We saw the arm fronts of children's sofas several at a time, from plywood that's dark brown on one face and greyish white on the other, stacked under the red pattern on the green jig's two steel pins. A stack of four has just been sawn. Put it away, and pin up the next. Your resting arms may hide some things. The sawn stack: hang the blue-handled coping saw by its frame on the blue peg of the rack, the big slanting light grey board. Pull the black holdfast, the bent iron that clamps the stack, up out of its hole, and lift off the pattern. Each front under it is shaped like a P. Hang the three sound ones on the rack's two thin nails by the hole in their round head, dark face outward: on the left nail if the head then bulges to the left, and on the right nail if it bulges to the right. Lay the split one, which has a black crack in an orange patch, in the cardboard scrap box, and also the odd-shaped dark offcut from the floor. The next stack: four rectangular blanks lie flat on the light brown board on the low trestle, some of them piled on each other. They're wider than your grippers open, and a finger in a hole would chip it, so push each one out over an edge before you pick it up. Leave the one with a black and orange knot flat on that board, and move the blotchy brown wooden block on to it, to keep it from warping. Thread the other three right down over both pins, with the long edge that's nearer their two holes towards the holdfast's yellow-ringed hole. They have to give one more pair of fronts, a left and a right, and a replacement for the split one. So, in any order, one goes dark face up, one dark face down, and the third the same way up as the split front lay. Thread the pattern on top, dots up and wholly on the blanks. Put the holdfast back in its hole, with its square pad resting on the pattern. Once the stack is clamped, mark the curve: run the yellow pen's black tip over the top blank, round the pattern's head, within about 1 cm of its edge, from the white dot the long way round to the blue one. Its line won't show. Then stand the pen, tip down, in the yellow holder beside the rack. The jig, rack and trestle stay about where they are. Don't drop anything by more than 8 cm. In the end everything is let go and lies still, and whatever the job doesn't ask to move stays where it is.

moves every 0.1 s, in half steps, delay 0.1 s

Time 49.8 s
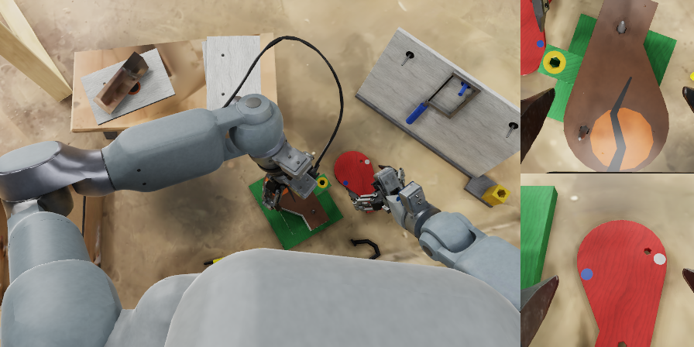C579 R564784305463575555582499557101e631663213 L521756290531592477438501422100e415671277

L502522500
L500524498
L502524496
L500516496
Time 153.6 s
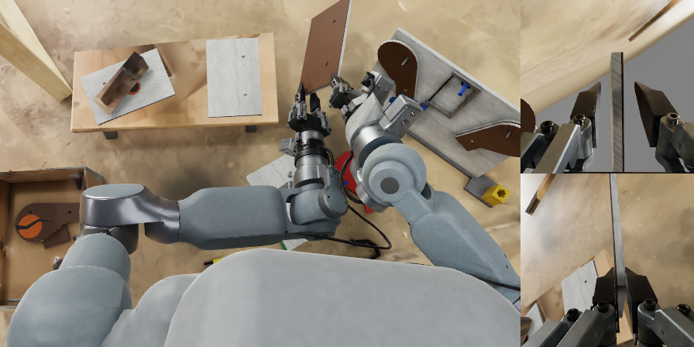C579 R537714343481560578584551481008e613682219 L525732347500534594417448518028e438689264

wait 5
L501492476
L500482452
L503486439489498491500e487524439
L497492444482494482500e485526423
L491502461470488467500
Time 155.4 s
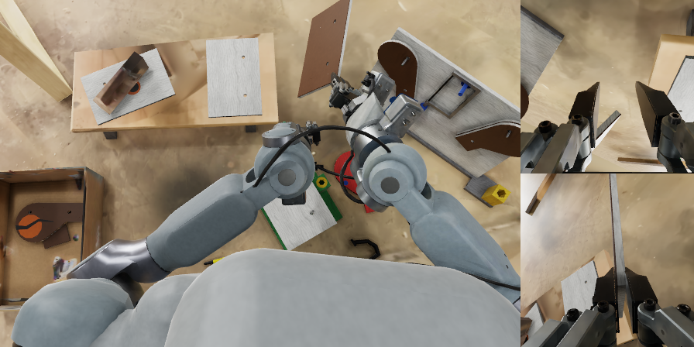C579 R537714343481559578584551481008e615680216 L522737326521588542405528488033e435694245

R500518454498490518493 L468494488441456475513e398432659
R507534421495484527493 L460492501444458483517
R506540401494478535493 L458494499442458485511e414414619
R515548387493478539493 L463494494440458483516e444440567
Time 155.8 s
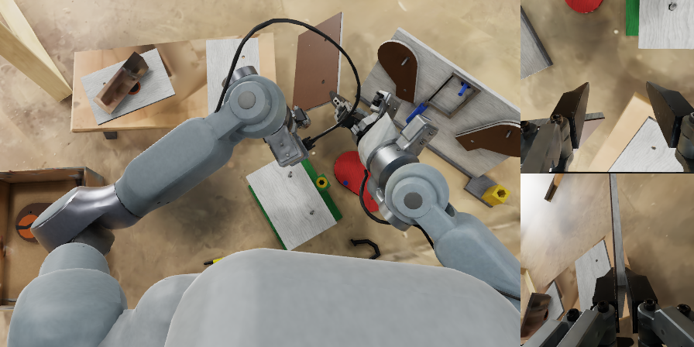C579 R536719329459555573574567490008e623670206 L518737319531595506421529446053e424685263

R516552383493478541493 L463498494440458483512
R513562374491474539493 L462498503442454485520
R513566372491474539493e519450457 L464498498440452485515e467474508
R520562381491476539493e502478469 L467500490438450487516e466478500
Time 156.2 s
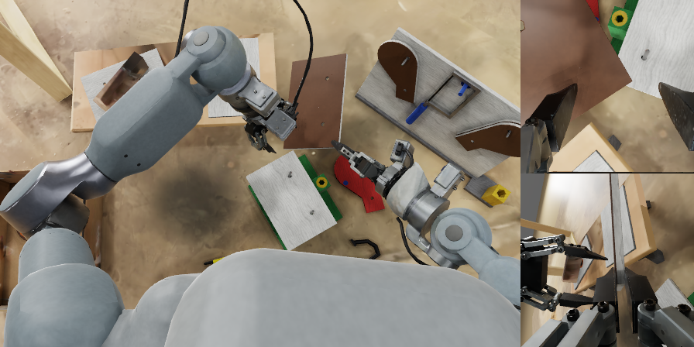C579 R537726305431539561550587500008e633656194 L513735314547585475446505416074e417678269

R522562383491478539493 L465502492441448491509
R522562383491478539493 L468500488441448495510
R516564379491476541493 L467502480439446497507e466494472
R515560393490478537493 L470502482443448499511e462490468
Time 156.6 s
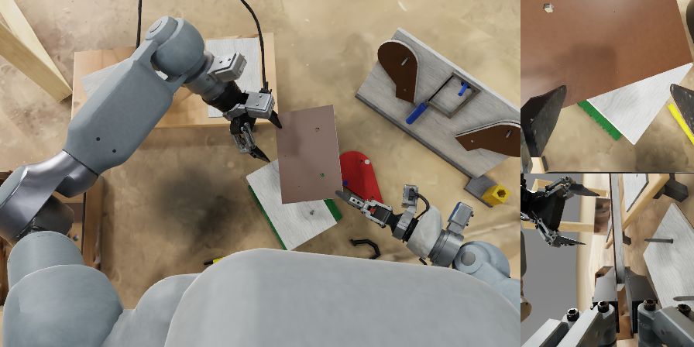C579 R540737277410514542517599503008e630658192 L508733310566565462485462409089e411676264

R517556405492482533493 L468506482446450502508
R512540432495488523493 L476504485454458504509
R508532453494492515493 L480502488462464503505
R504512479497496508493 L485500492474474501505e468484482
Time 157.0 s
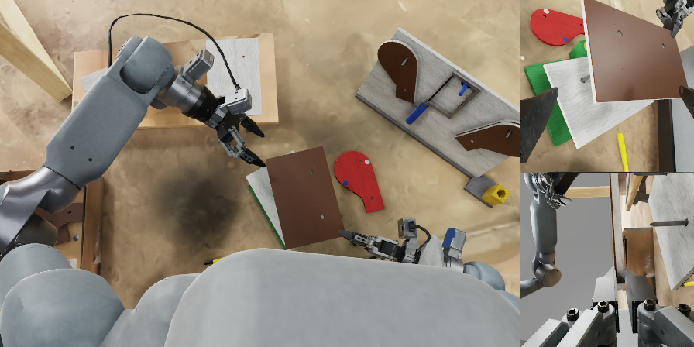C579 R542743265406501534502600501008e626665194 L504733307575555463509437423098e406675259

R499506494 L487502493484482500500e452458506
L489504495492494503500
R496498498e505498509 L496502497
R496498497e505498509
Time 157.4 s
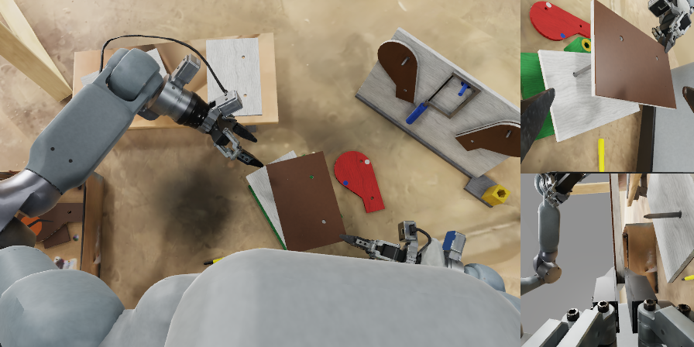C579 R542744265406501534501600500008e625666196 L503733306578552465514431429100e401672258

hold
hold
hold
R499504512500490500493
R497508523500480500493
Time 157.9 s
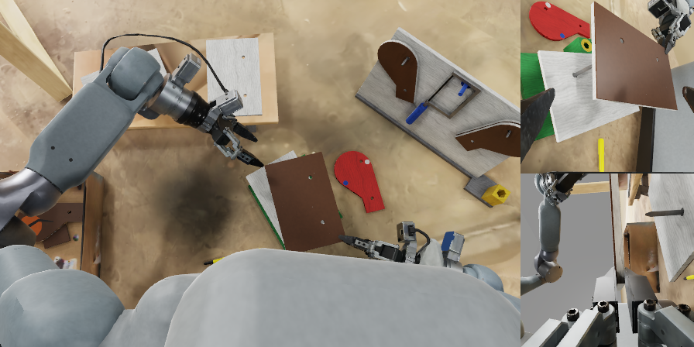C579 R542744264405501530501600500008e625667199 L503733306578552465514431429100e401671259

R495510543502476500493
R491512543500470502493
R493512539500474502493e492520598
R496514537500482500493e494510587
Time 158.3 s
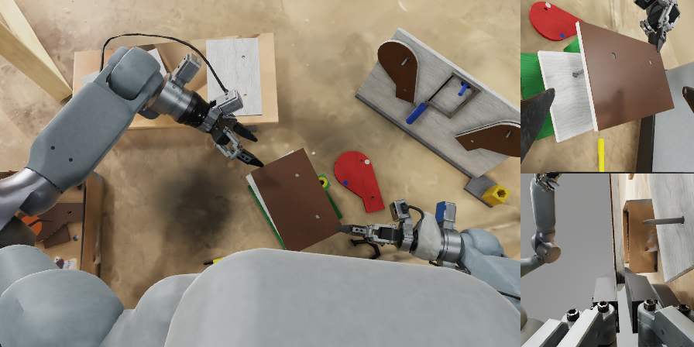C579 R541745272401499512499600501008e623672212 L503733306578552465514431429100e401671259

R499522512500488498493
R498522504
R498516500
R498506502e502496514
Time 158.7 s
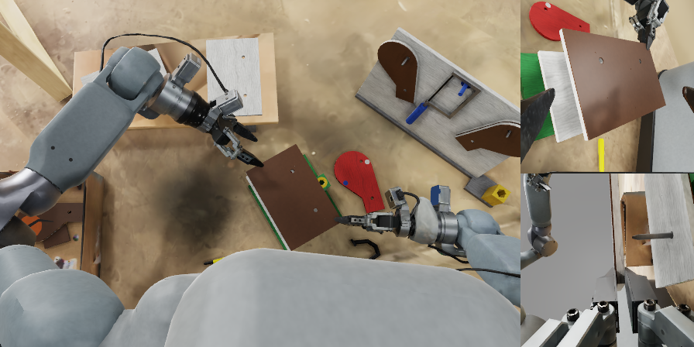C579 R541749274400500507500600500008e622674221 L503733306578552465514431429100e401671259

Re506494513
hold
hold
hold
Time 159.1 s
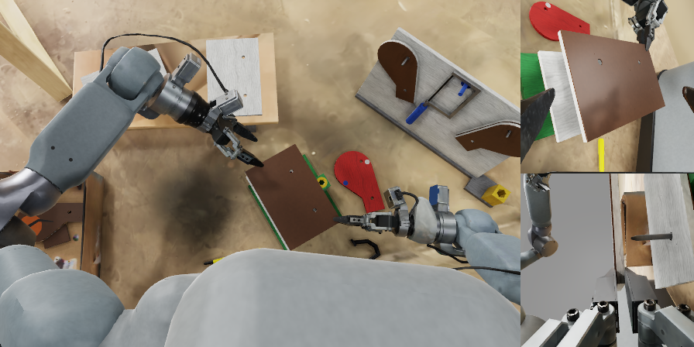C579 R540749274400499506499600501008e622674223 L503733306578552465514431429100e401671259

hold
R500504500
R500508500
R498510500
R494512501e497502523
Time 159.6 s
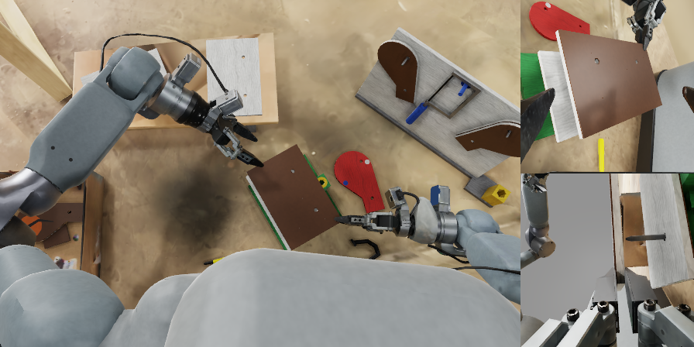C579 R541750274400500507500600501008e622674224 L503733306578552465514431429100e401671259

R496516498e497500527
R500518496
R500516498
R500518500
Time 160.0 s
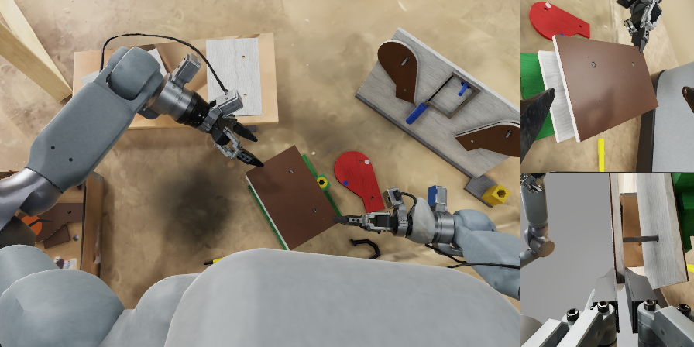C579 R541753274400499507499600501008e620675227 L503733306578552465514431429100e401671259

R500522500500500496493
R500524500e496500517
R500524500499500494493e496500521
R500526498499498494493
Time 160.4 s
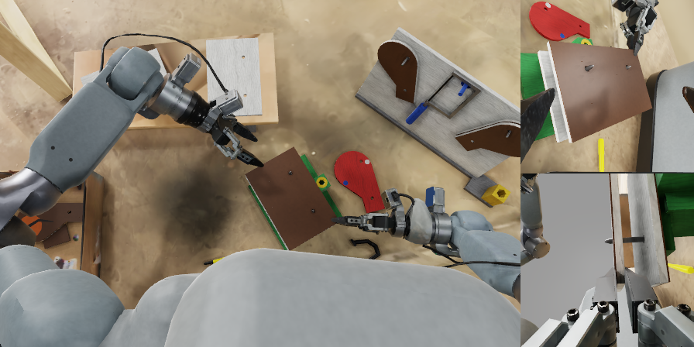C579 R540757274400502507502600500008e619676229 L503733306578552465514431429100e401671259

R500514500
R500506500
hold
hold
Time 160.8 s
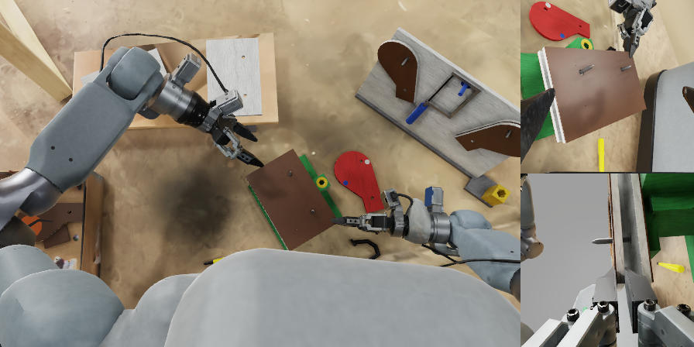C579 R541759274400503506503600500008e618676231 L503733306578552465514431429100e401671259

R500500500500500500514
R500500500500500500506
hold
hold
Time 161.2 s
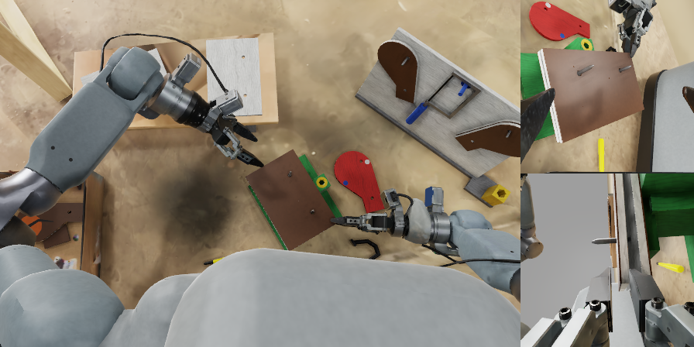C579 R541759274400503506503600501015e618676231 L503733306578552465514431429100e401671259

hold
hold
R507500493500500496500
R515500488499500494500
R520500485499500494500
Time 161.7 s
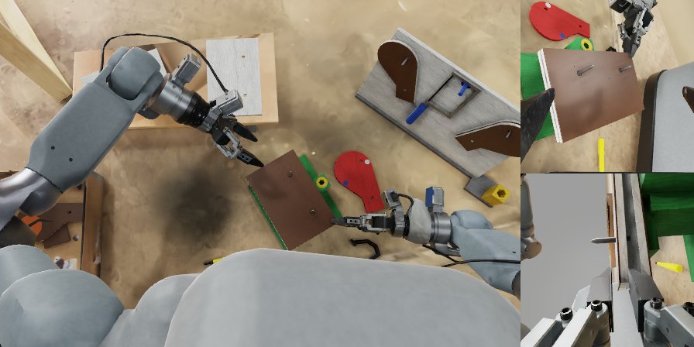C579 R542759273400505506505600500014e620675230 L503733306578552465514431429100e401671259

R519500488499500494500
R519500488499500494500
R519500488499502494500
R509500493e516484502
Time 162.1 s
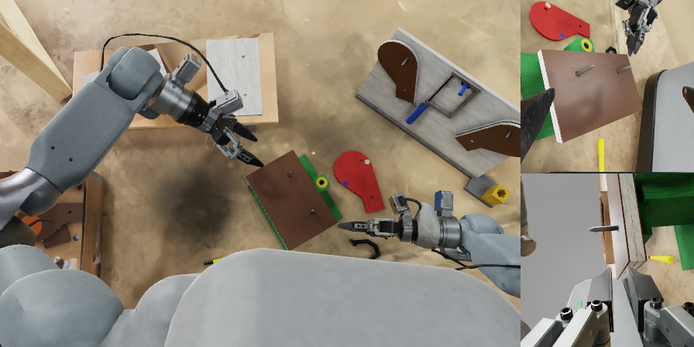C579 R546759271401510507510600500014e623672228 L503733306578552465514431429100e401671259

R502500496e509490507
R498502496
hold
hold
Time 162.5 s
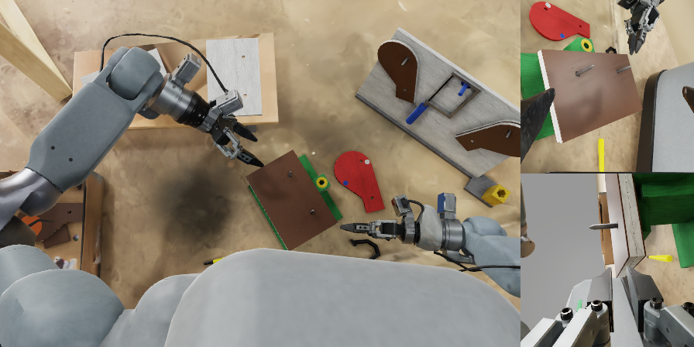C579 R546758270401510507510599500014e627668227 L503733307578552466516431430100e398666261

R502476498 L494504517501490508500
R502450498 L488506536504480516500
R500440500 L475512557506470530496
R494444499 L478512571504462534500
R494468499 L464518589505452546492
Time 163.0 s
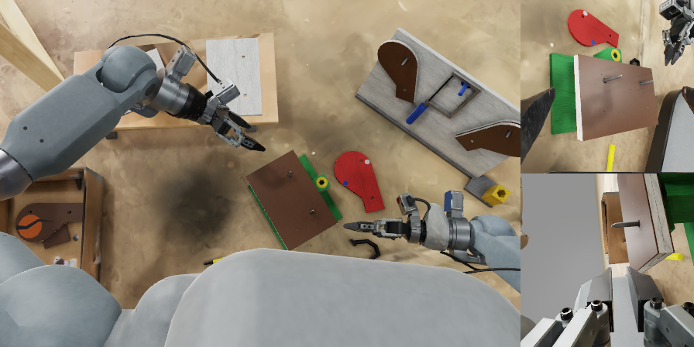C579 R546749270401511507511599500014e631663225 L500735320574566485543437435097e391654267

R498488498 L462518601508444549494
Re503494512 L463516609508438553492
Re504492514 L462516615507434556495e532490551
L464514621507430558493e559506571
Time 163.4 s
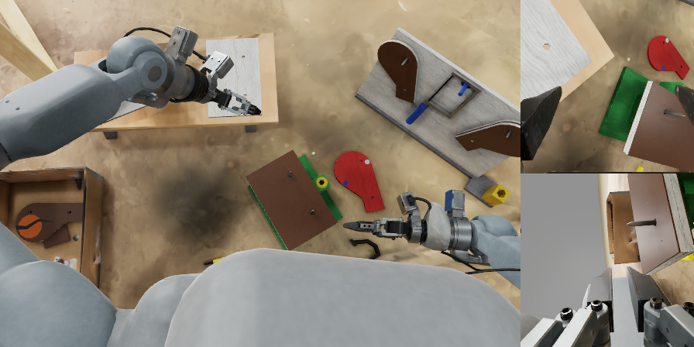C579 R546748270401510507510600500014e632661225 L492740341550586513581460457088e392643277

L461514628507426560495e585516588
L461512613505434556494e595520587
L467510595504442548500e600522579
L482504565503464528500
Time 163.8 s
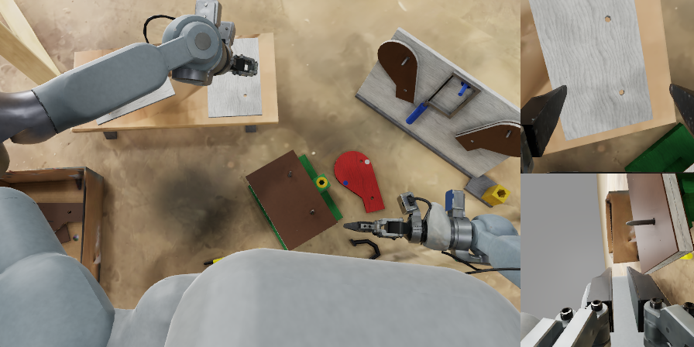C579 R546748270401510507510599500014e633661226 L486742363506595530600494497082e405646289

L485506540502480516500
Re502494514 L487504522501490508500
Re501494512 L501502506
hold
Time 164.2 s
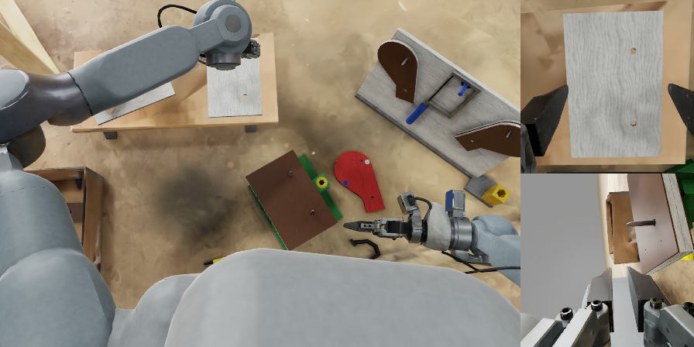C579 R546748270401510507510599500014e633660227 L484743368497595531600501505081e413647295

hold
hold
hold
L499512522
